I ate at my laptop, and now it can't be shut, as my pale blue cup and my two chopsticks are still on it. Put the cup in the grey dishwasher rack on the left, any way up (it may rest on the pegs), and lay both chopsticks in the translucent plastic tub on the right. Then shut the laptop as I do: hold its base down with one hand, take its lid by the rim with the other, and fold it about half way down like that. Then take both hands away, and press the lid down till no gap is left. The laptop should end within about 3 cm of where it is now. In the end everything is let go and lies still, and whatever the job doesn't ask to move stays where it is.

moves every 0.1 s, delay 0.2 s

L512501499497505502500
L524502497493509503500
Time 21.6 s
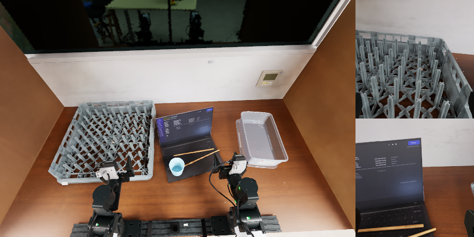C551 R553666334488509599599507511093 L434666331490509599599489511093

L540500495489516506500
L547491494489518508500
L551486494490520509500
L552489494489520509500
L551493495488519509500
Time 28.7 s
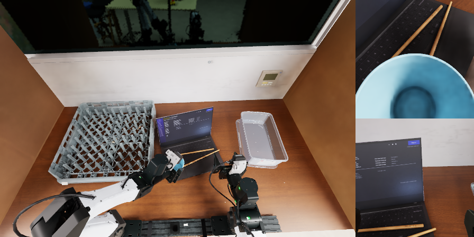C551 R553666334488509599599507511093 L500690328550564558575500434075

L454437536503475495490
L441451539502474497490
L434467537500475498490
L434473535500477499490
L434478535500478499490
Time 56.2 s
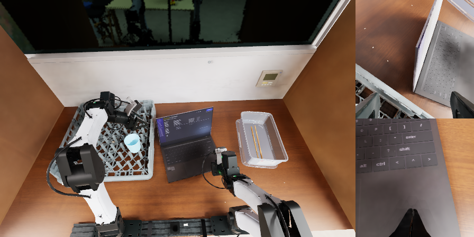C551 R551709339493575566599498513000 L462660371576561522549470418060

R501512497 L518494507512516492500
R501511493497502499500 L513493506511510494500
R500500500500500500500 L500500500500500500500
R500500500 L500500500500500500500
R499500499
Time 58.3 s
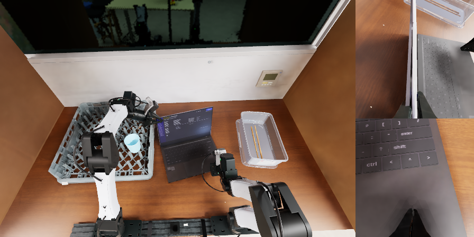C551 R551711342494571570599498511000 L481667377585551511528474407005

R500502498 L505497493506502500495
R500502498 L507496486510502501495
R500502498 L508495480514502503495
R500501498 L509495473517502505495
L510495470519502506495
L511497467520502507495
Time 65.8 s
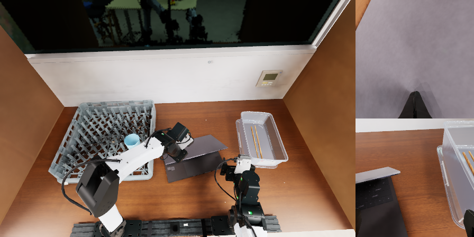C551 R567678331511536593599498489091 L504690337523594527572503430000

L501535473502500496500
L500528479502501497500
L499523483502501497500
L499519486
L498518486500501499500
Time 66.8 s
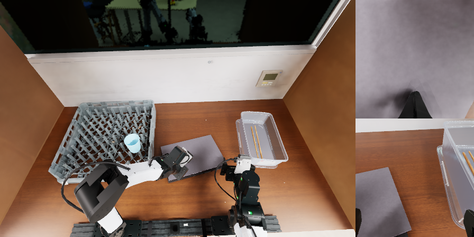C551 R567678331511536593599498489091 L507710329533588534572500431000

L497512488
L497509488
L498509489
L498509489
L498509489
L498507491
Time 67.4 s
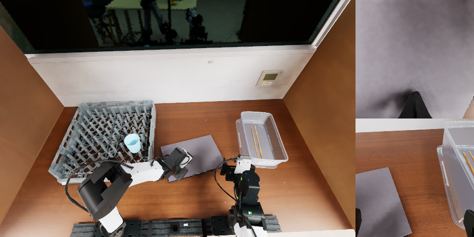C551 R567678331511536593599498489091 L507712329532588534572500431000

L498505493
L498505494
L498505494
L497488493499501500514
L497472493499501500506
L489450489505500495528
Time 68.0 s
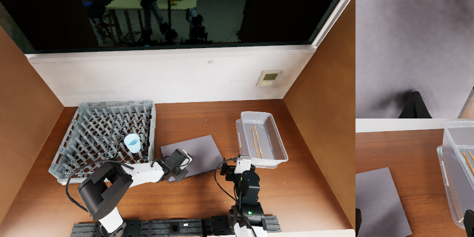C551 R567678331511536593599498489091 L507712328532588534572501430003

L489429493513500487524
L482422489518499481540
L472431482519499481540
L472450482515499485540
L477460488512498488529
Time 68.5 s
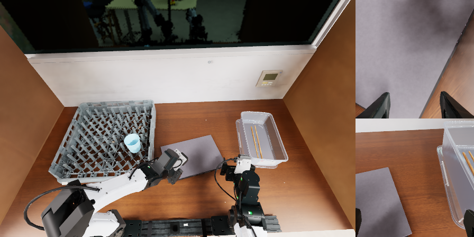C551 R567678331511536593599498489091 L499690320543579544572500430064

L486477495507499493515
L492489499503499497500
L495496501
L496497501
L497496501
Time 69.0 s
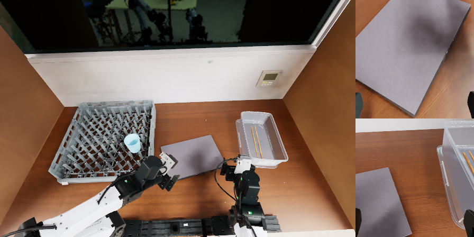C551 R567678331511536593599498489091 L495681318550569552573500431092

L497496501
L498496500
L499496500
L500498500
hold
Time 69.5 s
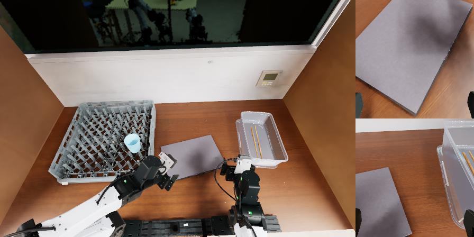C551 R567678331511536593599498489091 L494680318549569553573500432092

hold
hold
hold
hold
hold
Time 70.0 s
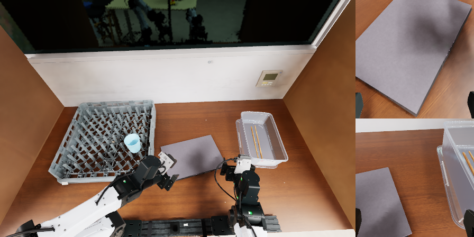C551 R567678331511536593599498489091 L494680318550569553573500432092

hold
hold
hold
hold
hold
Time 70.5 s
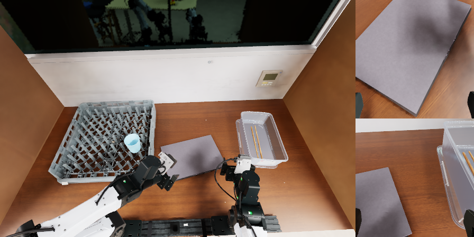C551 R567678331511536593599498489091 L494680318550569553573500432092

hold
hold
hold
hold
hold
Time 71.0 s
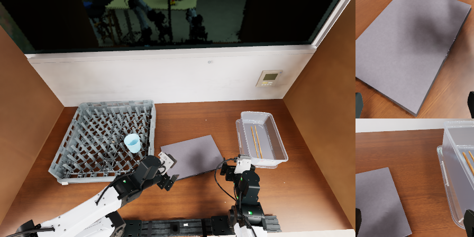C551 R567678331511536593599498489091 L494680318550569553573500432092

done
